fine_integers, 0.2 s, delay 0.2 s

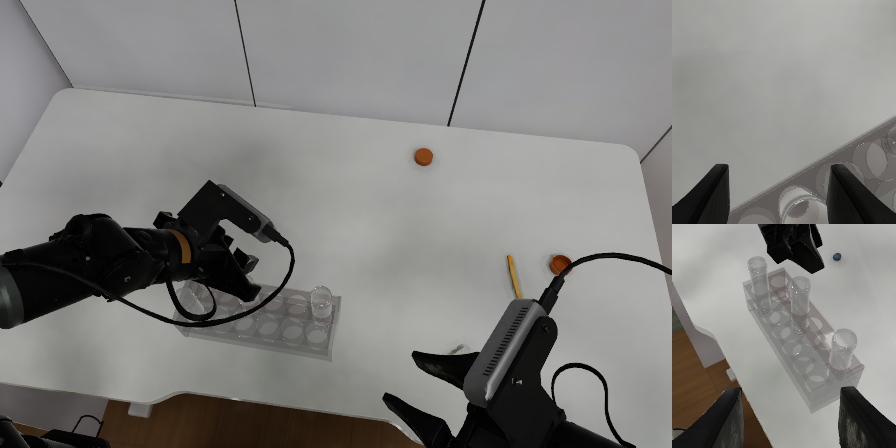R 119 -106 294, 41 75 -52, 87 -50 -3, 41. L 286 121 164, 46 -29 -84, -53 -85 0, 41. Camera 19 -49 749, 49 6 -87, 13 -99 0
11872,-10552,29375,-20549,-11674,-11295,4121,28649,12076,16417,27517,-7951,8229,4105

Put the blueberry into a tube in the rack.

11872,-10553,29375,-20528,-11678,-11321,4218,38377,18031,12496,29850,-2703,6878,4210
